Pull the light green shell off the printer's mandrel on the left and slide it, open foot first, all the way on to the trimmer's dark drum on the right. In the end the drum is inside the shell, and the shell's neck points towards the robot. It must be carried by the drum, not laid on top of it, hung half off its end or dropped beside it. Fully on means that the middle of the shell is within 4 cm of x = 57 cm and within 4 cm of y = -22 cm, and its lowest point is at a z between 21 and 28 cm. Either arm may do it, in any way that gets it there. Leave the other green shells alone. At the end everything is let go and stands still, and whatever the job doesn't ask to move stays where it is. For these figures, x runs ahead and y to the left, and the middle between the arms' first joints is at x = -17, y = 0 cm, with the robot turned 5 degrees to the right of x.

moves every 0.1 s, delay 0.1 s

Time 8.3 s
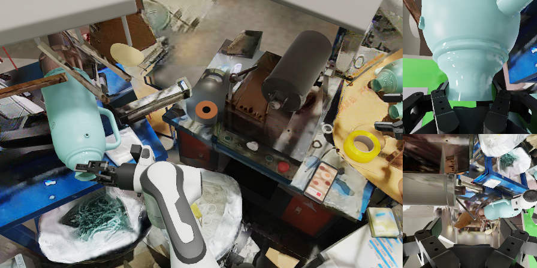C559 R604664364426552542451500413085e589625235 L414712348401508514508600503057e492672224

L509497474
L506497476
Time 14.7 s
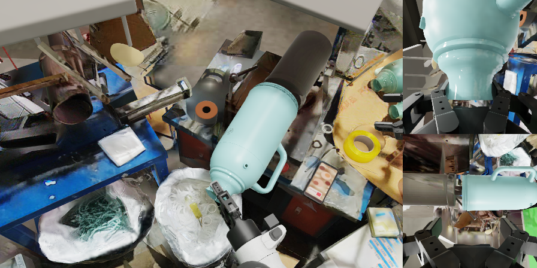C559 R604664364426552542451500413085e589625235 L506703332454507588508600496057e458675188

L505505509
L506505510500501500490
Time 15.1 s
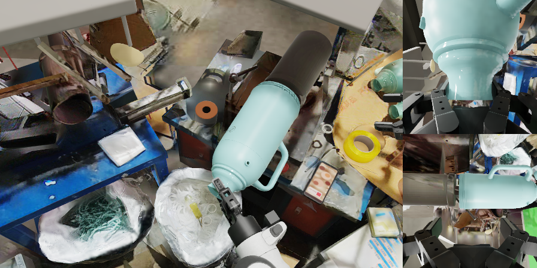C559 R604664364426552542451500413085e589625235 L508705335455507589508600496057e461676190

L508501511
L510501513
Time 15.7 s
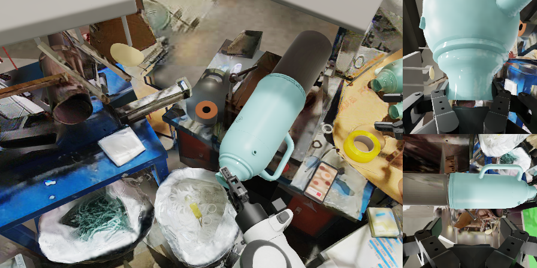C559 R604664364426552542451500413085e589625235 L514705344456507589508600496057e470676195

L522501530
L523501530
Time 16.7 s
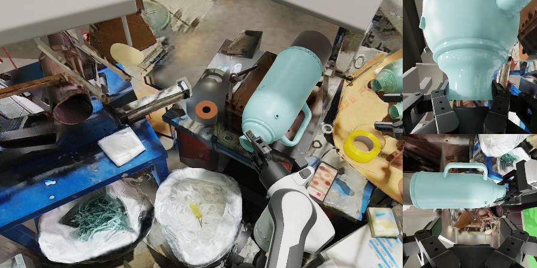C559 R604664364426552542451500413085e589625235 L532704372456507589509600496057e493679219

L520502527
L517503522
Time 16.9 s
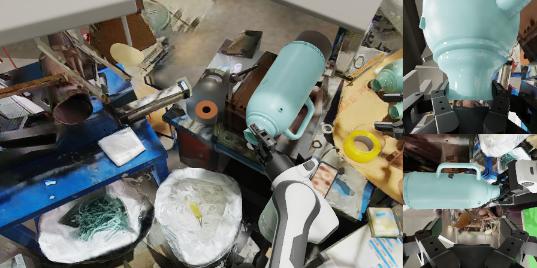C559 R604664364426552542451500413085e589625235 L535704377456507589508600496057e496681225

L514502520
L511502515
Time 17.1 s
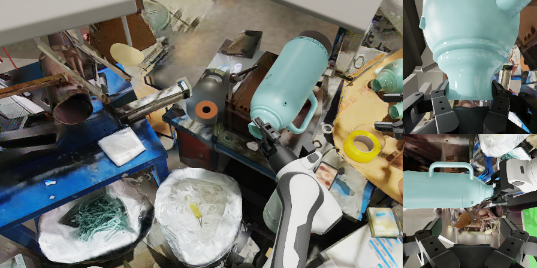C559 R604664364426552542451500413085e589625235 L539704382456507589508600496057e498682230

L512502514
L507503510
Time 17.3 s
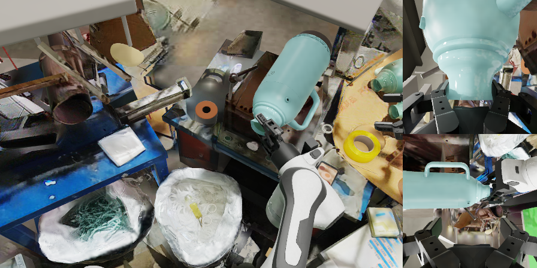C559 R604664364426552542451500413085e589625235 L541704385456507589508600496057e500683233

L505502508
L505502507
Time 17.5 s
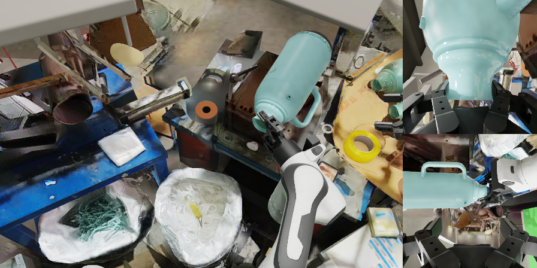C559 R604664364426552542451500413085e589625235 L542704387456507589508600496057e501684235

L506502508
L504503507
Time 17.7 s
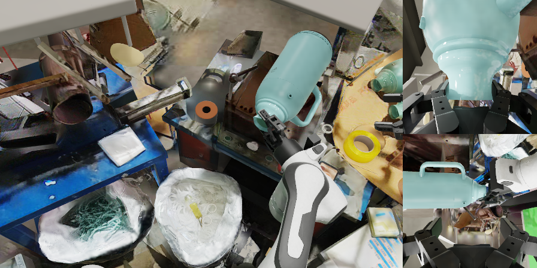C559 R604664364426552542451500413085e589625235 L543704387456507589508600496057e501684236

L504504506
L505504505
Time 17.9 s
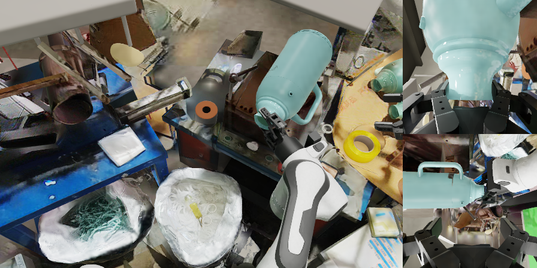C559 R604664364426552542451500413085e589625235 L543704389456507589508600496057e501684238

L505504507
L504504509499500501490
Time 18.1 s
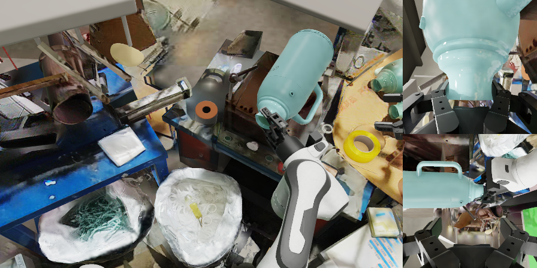C559 R604664364426552542451500413085e589625235 L544704390456507589508600496057e502684239

L503503506
L502503502
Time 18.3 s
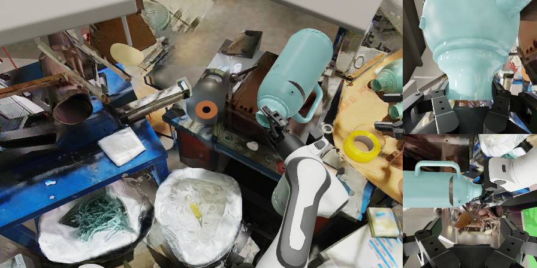C559 R604664364426552542451500413085e589625235 L545705391456507589508600496057e502685240

L501503500
L500503500
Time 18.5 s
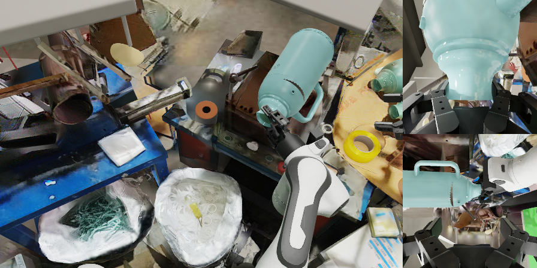C559 R604664364426552542451500413085e589625235 L545705392456507589508600496057e502685241

L500502501
L500502501
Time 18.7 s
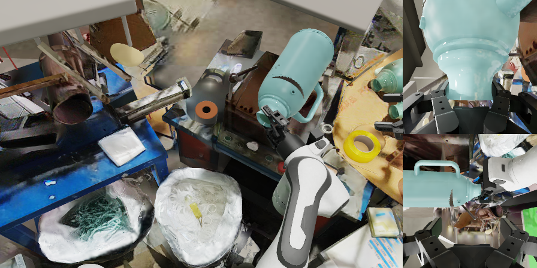C559 R604664364426552542451500413085e589625235 L545705391456507589508600496057e502685241

hold
hold
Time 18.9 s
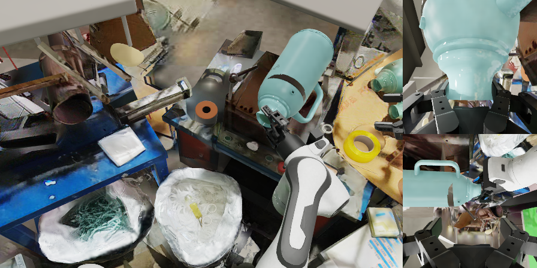C559 R604664364426552542451500413085e589625235 L545705391456507589508600496057e502685241

hold
hold
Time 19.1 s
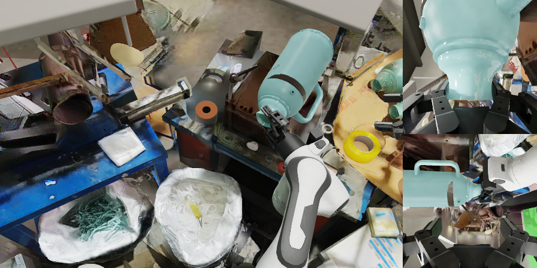C559 R604664364426552542451500413085e589625235 L545705392456507589508600496057e502685241

L500501499500500500528
L499501498500500500528
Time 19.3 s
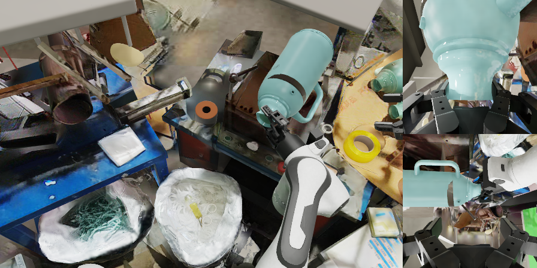C559 R604664364426552542451500413085e589625235 L545705392456507589508600496057e502685241

L499501497500500500528
L498501495499500500521
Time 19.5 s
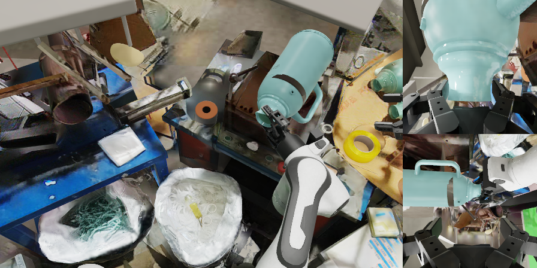C559 R604664364426552542451500413085e589625235 L545705392456507589508600496068e502685241

L495501488499500500513
L493501481499500500505
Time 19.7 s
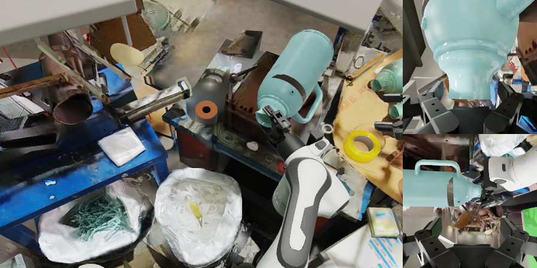C559 R604664364426552542451500413085e589625235 L545705391456507589508600496083e502685240

L491501474
L491500474
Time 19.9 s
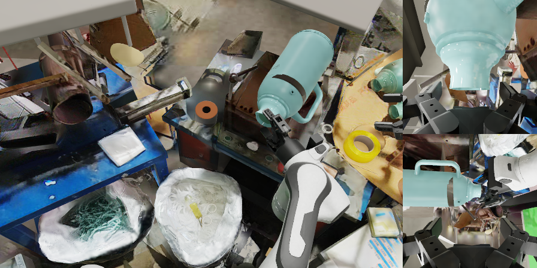C559 R604664364426552542451500413085e589625235 L544705386456507589508600496085e501684236

L492501479
L494501486
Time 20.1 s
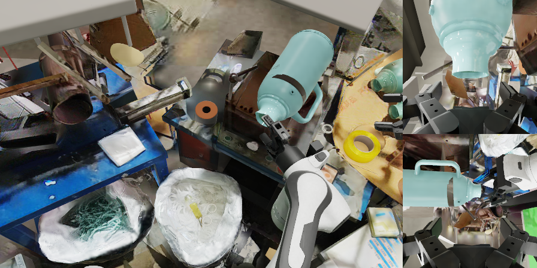C559 R604664364426552542451500413085e589625235 L543704381456508589508600495085e499684231

L494501489
L495501490
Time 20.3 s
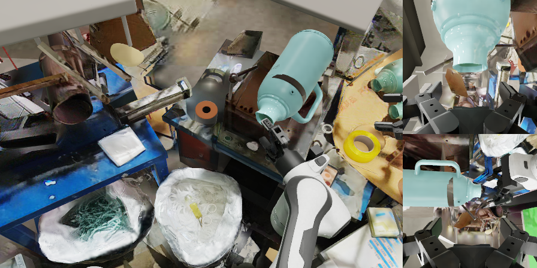C559 R604664364426552542451500413085e589625235 L542704378456508589508600495085e498683228

L496501490
L496502491
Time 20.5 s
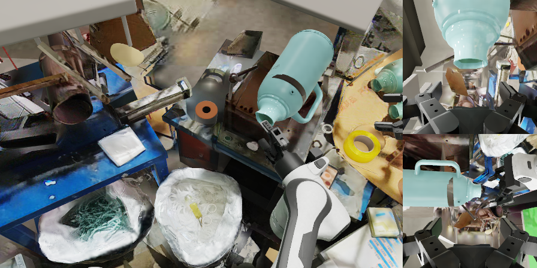C559 R604664364426552542451500413085e589625235 L542704376456508589508600495085e497683227

L496502492
L496501492
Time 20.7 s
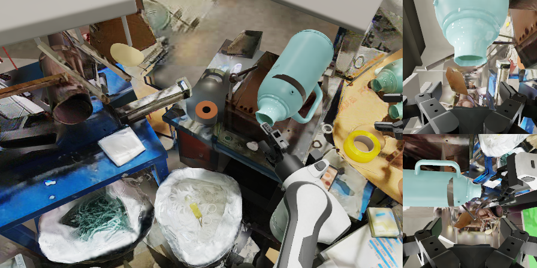C559 R604664364426552542451500413085e589625235 L541704375456508589508600495085e497683225

L497501492
L497501494e498501494
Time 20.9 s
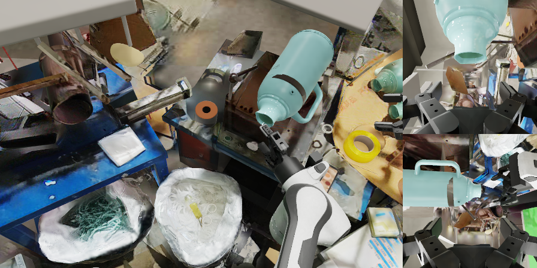C559 R604664364426552542451500413085e589625235 L541704373456508589508600495085e496683224

L497502498e499502497
L498502499
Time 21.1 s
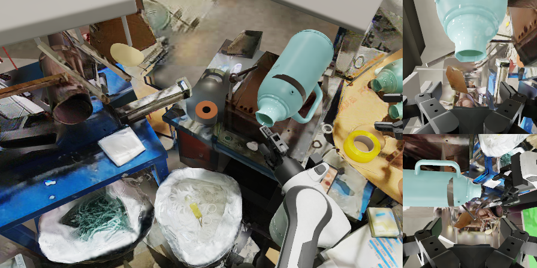C559 R604664364426552542451500413085e589625235 L541704372456508589508600495085e496683223

L499502500
L499502499
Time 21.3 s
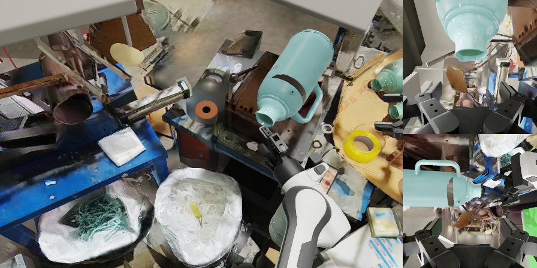C559 R604664364426552542451500413085e589625235 L540704372456508589508600495085e496683223

L499502499
L499502499
hold
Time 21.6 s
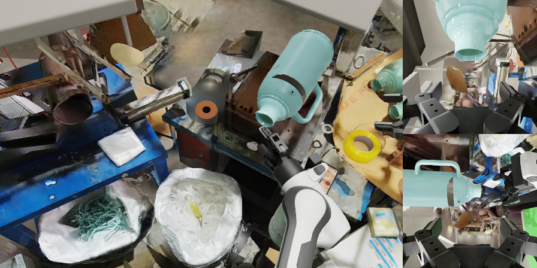C559 R604664364426552542451500413085e589625235 L540704372456508589508600495085e496683223

hold
hold
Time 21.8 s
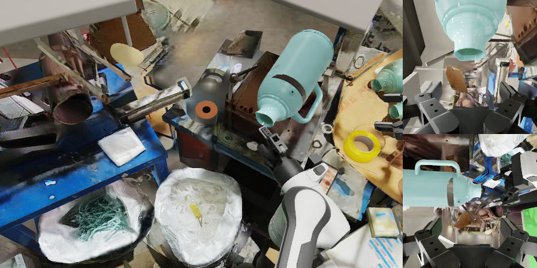C559 R604664364426552542451500413085e589625235 L540704372456508589508600495085e496683223

hold
hold
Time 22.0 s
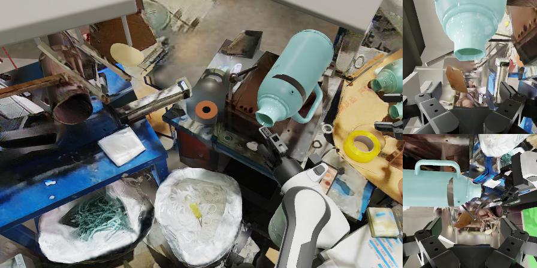C559 R604664364426552542451500413085e589625235 L540704372456508589508600495085e496683223

hold
hold
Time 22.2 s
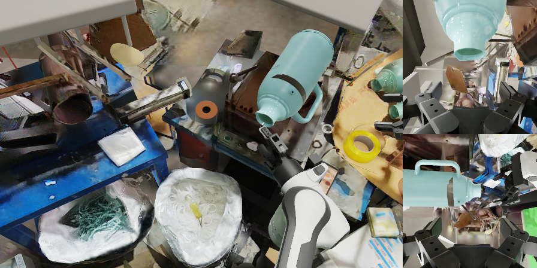C559 R604664364426552542451500413085e589625235 L540705372456508589508600495085e496683223

hold
hold
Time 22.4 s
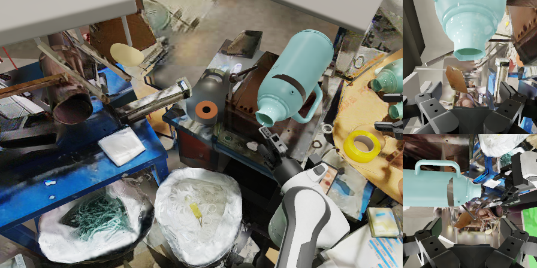C559 R604664364426552542451500413085e589625235 L540705372456508589508600495085e496683223

hold
hold
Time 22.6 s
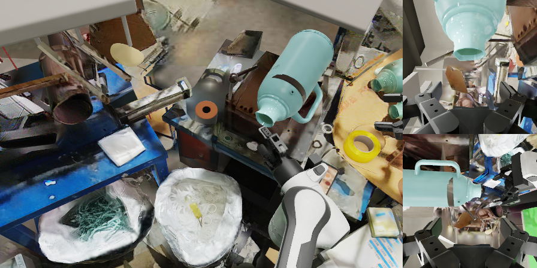C559 R604664364426552542451500413085e589625235 L540705372456508589508600495085e496683223

hold
hold
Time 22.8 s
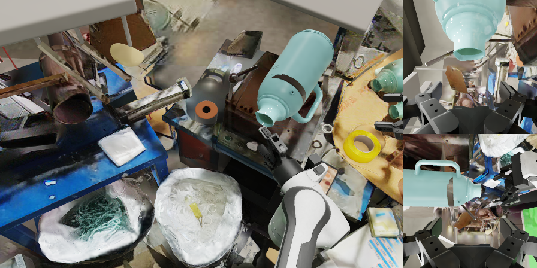C559 R604664364426552542451500413085e589625235 L540705372456508589508600495085e496683223

done
